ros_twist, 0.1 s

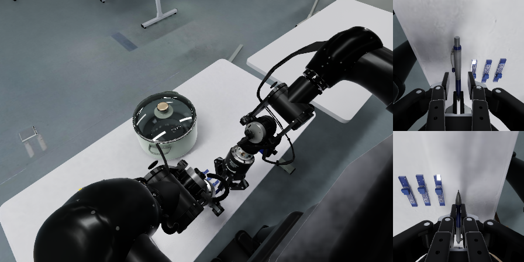R 286 6 61, -2 38 -93, -100 -2 1, 8. L 285 62 66, 0 -32 -95, 100 1 0, 31. Camera 166 219 725, 43 -36 -83, -64 -77 0

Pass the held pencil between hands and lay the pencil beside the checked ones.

right_twist: {linear: {x: 0.000, y: 0.000, z: 0.000}, angular: {x: 0.00, y: 0.00, z: 0.00}}
right_gripper: {position: 0.000}
left_twist: {linear: {x: -0.009, y: -0.007, z: -0.010}, angular: {x: -0.03, y: 0.02, z: 0.03}}
left_gripper: {position: 0.032}
